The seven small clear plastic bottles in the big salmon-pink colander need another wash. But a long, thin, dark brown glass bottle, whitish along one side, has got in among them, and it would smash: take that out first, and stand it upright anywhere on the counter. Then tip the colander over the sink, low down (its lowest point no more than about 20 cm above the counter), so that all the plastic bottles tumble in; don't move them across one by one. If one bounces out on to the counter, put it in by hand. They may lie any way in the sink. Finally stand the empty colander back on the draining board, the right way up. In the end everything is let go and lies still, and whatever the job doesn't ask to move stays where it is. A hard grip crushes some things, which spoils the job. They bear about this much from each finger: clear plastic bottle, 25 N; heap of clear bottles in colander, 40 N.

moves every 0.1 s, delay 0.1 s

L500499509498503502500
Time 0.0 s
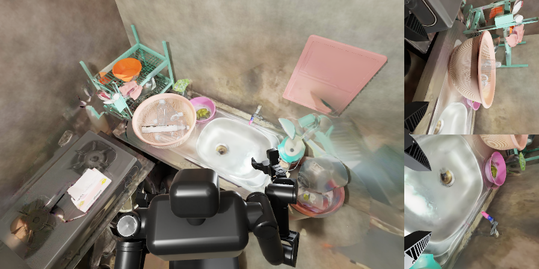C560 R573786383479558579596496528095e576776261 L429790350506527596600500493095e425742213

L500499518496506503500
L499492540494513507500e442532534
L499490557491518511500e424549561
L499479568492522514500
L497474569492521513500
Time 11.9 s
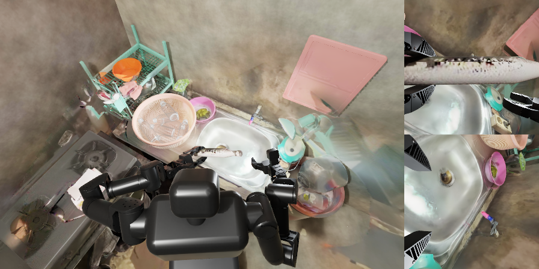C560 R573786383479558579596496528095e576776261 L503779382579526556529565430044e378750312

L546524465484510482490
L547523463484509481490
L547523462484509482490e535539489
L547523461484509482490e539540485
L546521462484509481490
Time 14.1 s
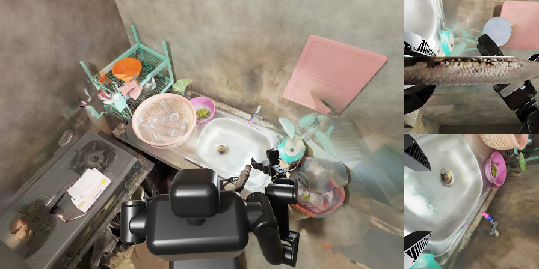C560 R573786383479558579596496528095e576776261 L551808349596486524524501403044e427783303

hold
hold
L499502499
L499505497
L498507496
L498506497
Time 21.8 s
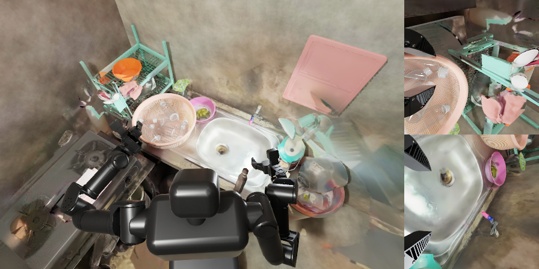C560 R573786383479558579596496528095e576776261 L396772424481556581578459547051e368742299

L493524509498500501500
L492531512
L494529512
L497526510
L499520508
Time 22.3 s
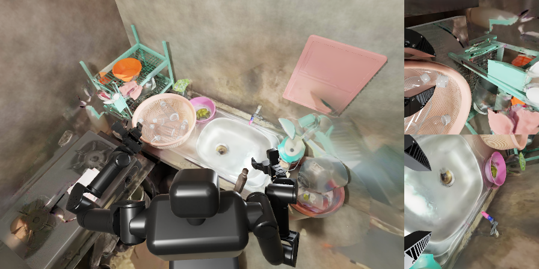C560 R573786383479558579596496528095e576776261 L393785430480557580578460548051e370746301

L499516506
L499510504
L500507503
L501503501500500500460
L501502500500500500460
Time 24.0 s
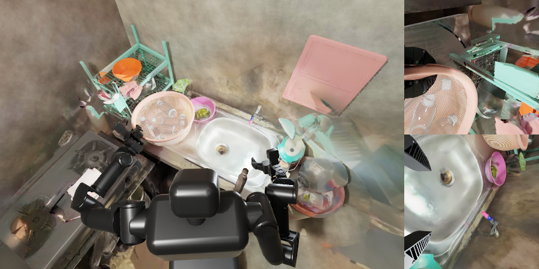C560 R573786383479558579596496528095e576776261 L392789431480557580578460548012e372749302

L508490486500497499490
L513485480501496499490
L518479476502495499490
L520475474502495498490
L523470478503497499490
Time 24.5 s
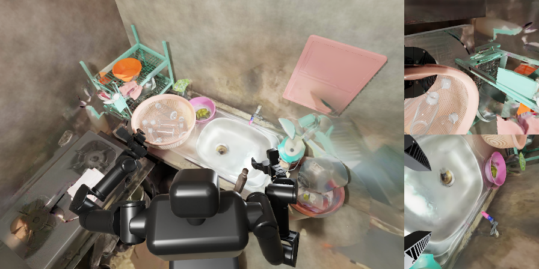C560 R573786383479558579596496528095e576776261 L398786419473559576573461556012e372749300

L523465484504498501490
L527458501506502506490
L533451517507506510490
L535446527508509513490
L534444531508510514490
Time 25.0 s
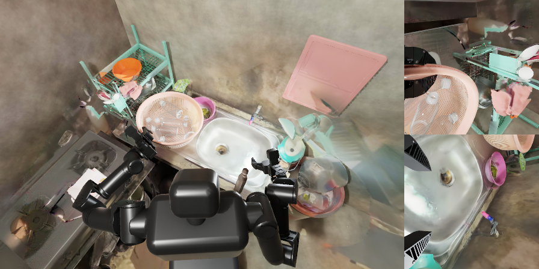C560 R573786383479558579596496528095e576776261 L411768420468550580581470551012e376750307

L533446531508509515490e522499537
L535446531508509515490e524497537
L533454526507508513490
L530459521508506512490
L522472514506504509490
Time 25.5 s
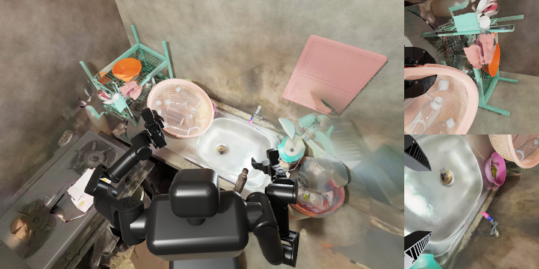C560 R573786383479558579596496528095e576776261 L426748434469534589593490536012e384749322

L517481509504503505490
L507487505503502502490
L503490502
L501492501
L502492501
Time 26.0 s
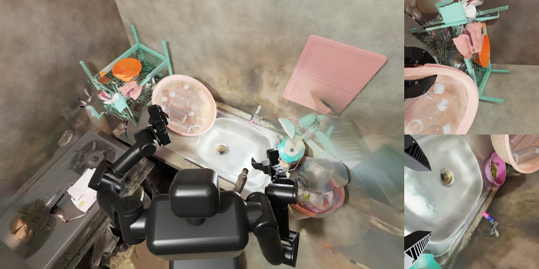C560 R573786383479558579596496528095e576776261 L430745436470531590594494534012e386748326

L502492501
L502492501
L502493501
L501495501
L500496501
L500497500
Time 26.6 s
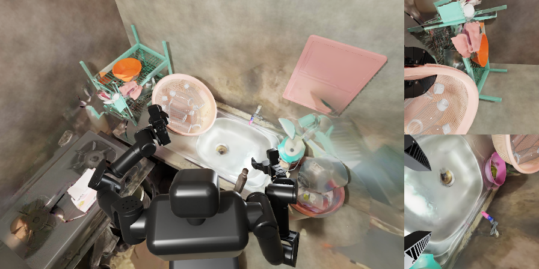C560 R573786383479558579596496528095e576776261 L430744436470530591594494533012e387748327

hold
hold
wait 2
L506498502501501503490
L513495504502502505490
L529492508505505511490
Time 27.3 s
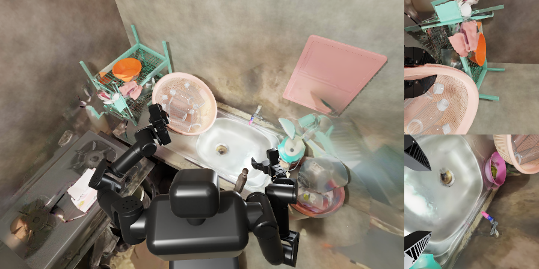C560 R573786383479558579596496528095e576776261 L433741437470527592595496532012e389747329

L541489511508507516490
L550488512509508518490
L551488512509508519490e531502519
L552489511509507520490e534503518
L553492510509506519490
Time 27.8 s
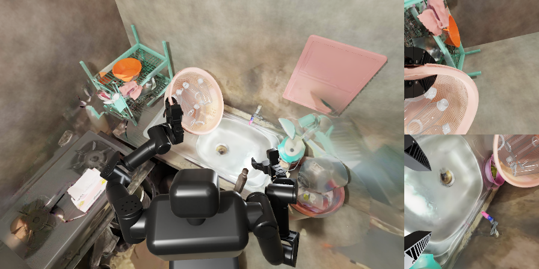C560 R573786383479558579596496528095e576776261 L456733444478503597595523521012e400747338

L553493506509506519490
L552493502510505518490
L549495493510505518490e526501508
L548498486510505518490e523503505
L545501479511505516490
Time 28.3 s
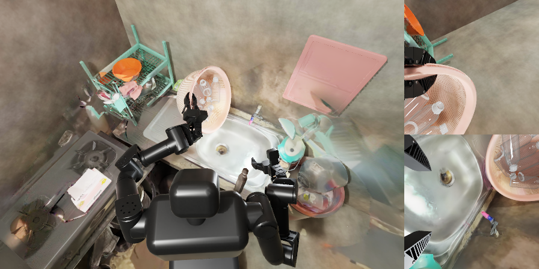C560 R573786383479558579596496528095e576776261 L482728444490480598585549518012e413745345

L543502475511506516490
L539501474511505516490
L536501473511505515490
L533503473511505513490e510504500
L530505473511504512490e510507498
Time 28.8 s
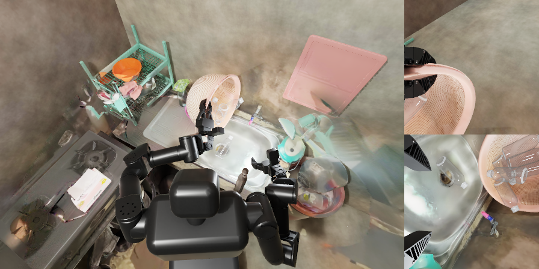C560 R573786383479558579596496528095e576776261 L503727432508461592572566522012e420744347

L527509473509503511490
L525511473508503511490
L523507473510503510490
L524506473510503510490
L524508473510503510490e509506498
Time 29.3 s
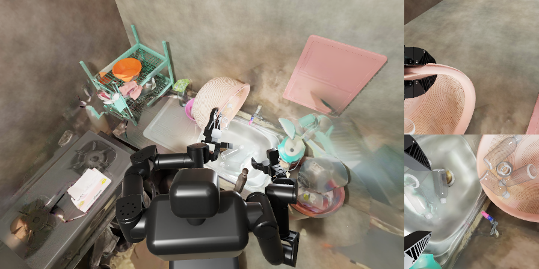C560 R573786383479558579596496528095e576776261 L515730421520451585562573527012e424745347

L523508474510503510490e508507497
L520511477508502509490
L518512480507502509490
L511507487505501507490
L506504492504500505490
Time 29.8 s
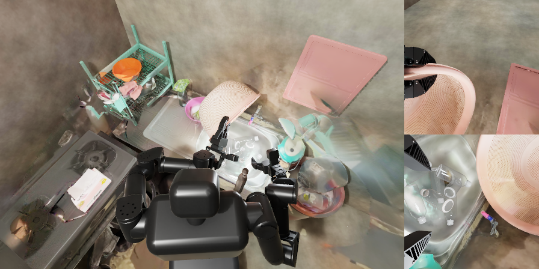C560 R573786383479558579596496528095e576776261 L527732409533444576553578534012e428746347

L502503496502500502490e500505497
L500503498e500506497
L497504501
L497503501
L498502501
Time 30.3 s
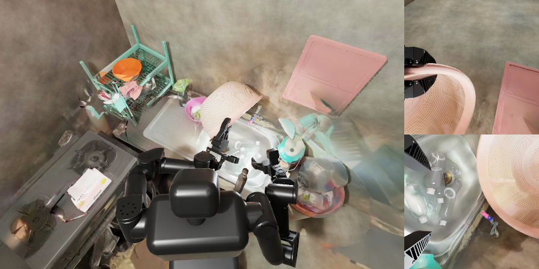C560 R573786383479558579596496528095e576776261 L529733408535443574551578536012e429747347

L498502501
L498502501
L498502501
L499501500
hold
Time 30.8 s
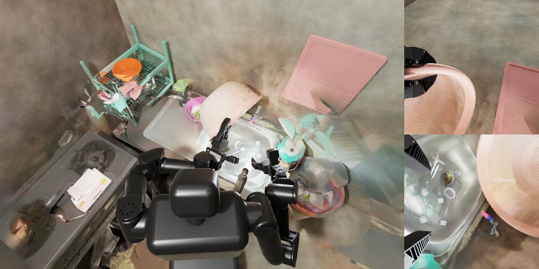C560 R573786383479558579596496528095e576776261 L528733408535443575551578536012e429747347

hold
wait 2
L494499507498499498490
L488498513496498496490
L473493528491496490490
L462490540487495485490
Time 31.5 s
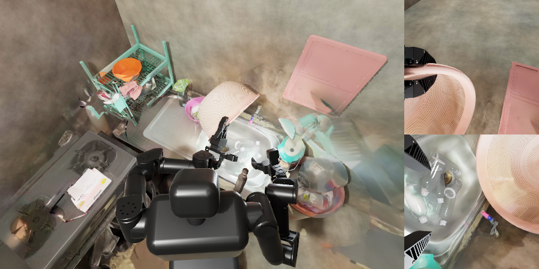C560 R573786383479558579596496528095e576776261 L523733413529446579555577532012e426748346

L455488546485494482490
L454488547484494481490
L451490545484494481490e488512490
L448492543485493481490e490513490
L444498538485492479490
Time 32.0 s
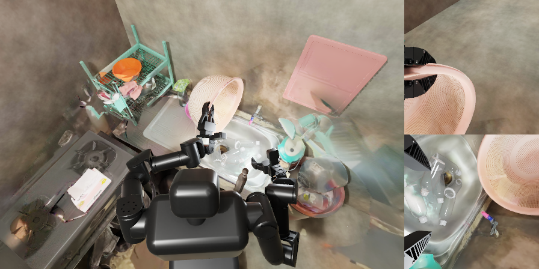C560 R573786383479558579596496528095e576776261 L500730433507463593573565521012e420752343

L443499534485492478490
L440502526486492478490
L439503518487493478490
L438505506488494478490
L436505497488494478490
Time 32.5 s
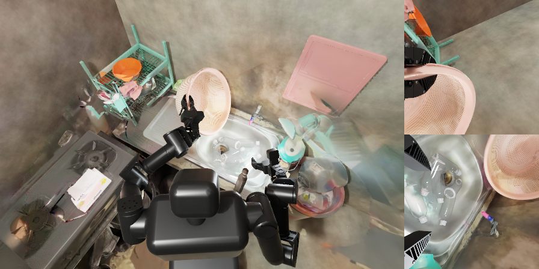C560 R573786383479558579596496528095e576776261 L470733445484490598591538519012e415758337

L436508492489493478490
L437509490490493478490e489520475
L441515486490493478490e492522472
L443519483491493477490
L449525480492493478490
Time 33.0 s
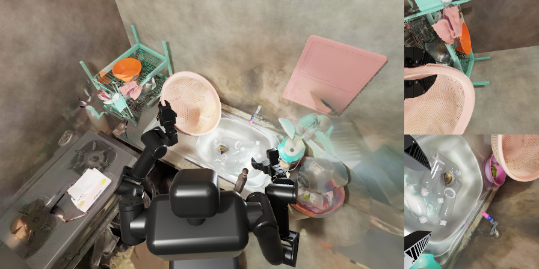C560 R573786383479558579596496528095e576776261 L439740439473517595596505527012e408766325

L450529478493492479490
L456535475494491480490
L459540472495490481490e503523458
L464544470495491481490e506522455
L466545468495491480490
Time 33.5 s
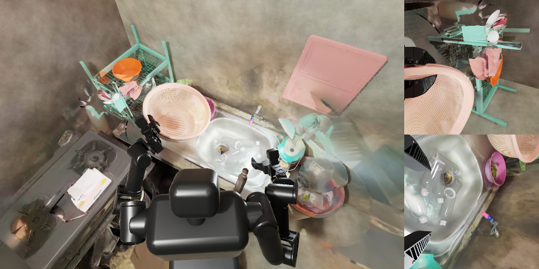C560 R573786383479558579596496528095e576776261 L414761424468540586585473545012e407777306

L468542475496491483490
L472540483497493485490
L480536499499496490490
L484532511500498495490e492498494
L491526515e491497500
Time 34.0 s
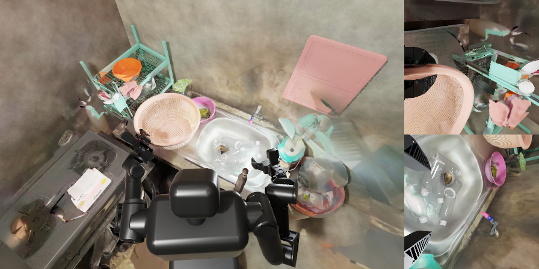C560 R573786383479558579596496528095e576776261 L401781418467550580572458555012e409782292

L497522513
L502516508
L503509504
L504508502
L504507501
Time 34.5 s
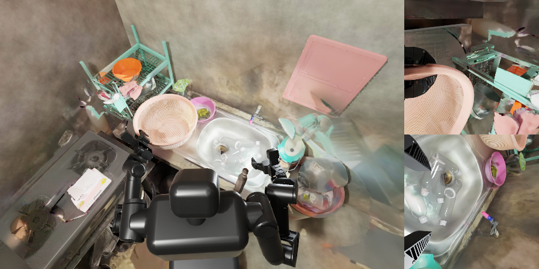C560 R573786383479558579596496528095e576776261 L399788422467549581572458555012e407781291

L504506500e495498499
L504505500e494498499
L504504500
L505504500
L504504500
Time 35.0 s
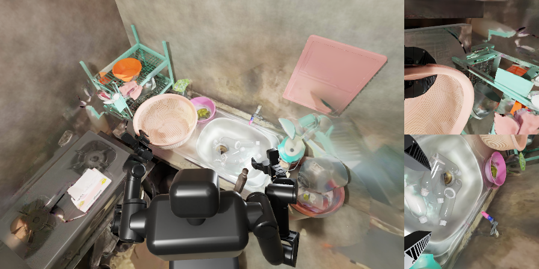C560 R573786383479558579596496528095e576776261 L399788422467549581572458555012e406781291

L504503500
L503502500
L502501500
hold
hold
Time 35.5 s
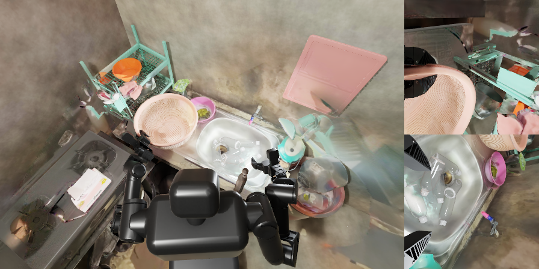C560 R573786383479558579596496528095e576776261 L400789422468550581572458555012e406781291

hold
L501500500500500500539
L500500500500500500539
L499499500500500500533
L498499500500500500515
L498499500500499501505
L498499500
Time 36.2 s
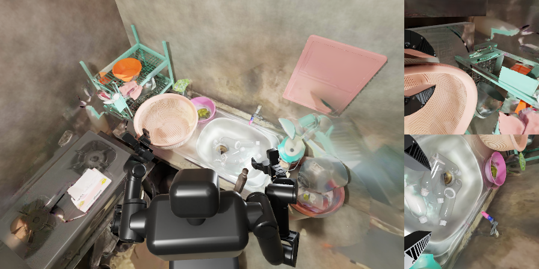C560 R573786383479558579596496528095e576776261 L400789422469550581573458555049e406781291

hold
hold
L501491496
L503483491
L507466481
L509456471
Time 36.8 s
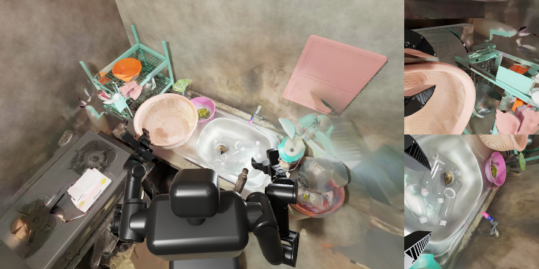C560 R573786383479558579596496528095e576776261 L402784418468551580572458556049e406781290

L511455465501501500517
L512461462501501500517
L510471466501500501523
L509478471501500501515
L506487479501500500513
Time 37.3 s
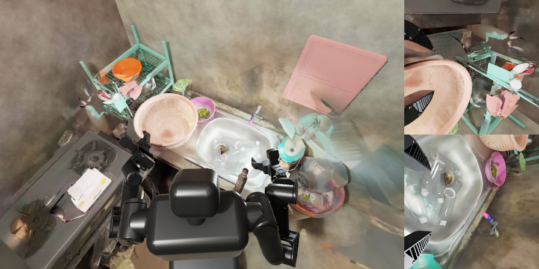C560 R573786383479558579596496528095e576776261 L408767401469551580572458555073e405781285

L504491487501500500507
L501496494
L500498498
hold
hold
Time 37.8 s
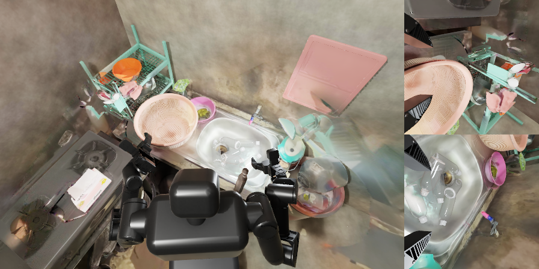C560 R573786383479558579596496528095e576776261 L410765398469551580572458555079e405781283

hold
hold
hold
hold
hold
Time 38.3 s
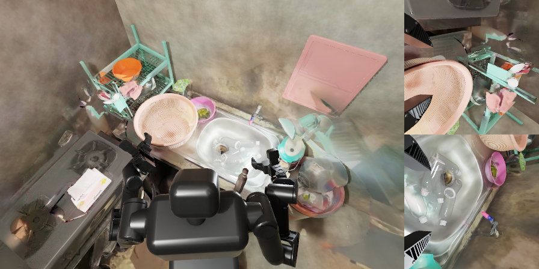C560 R573786383479558579596496528095e576776261 L410764398469550581572458555079e405781283

hold
hold
hold
hold
hold
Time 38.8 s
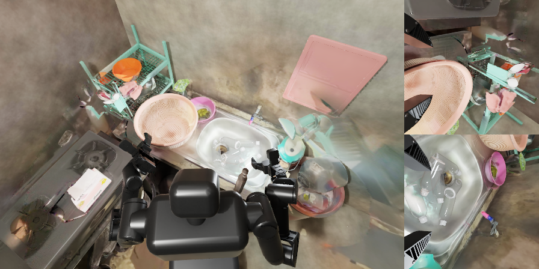C560 R573786383479558579596496528095e576776261 L410764398469550581572458555079e405781283

done
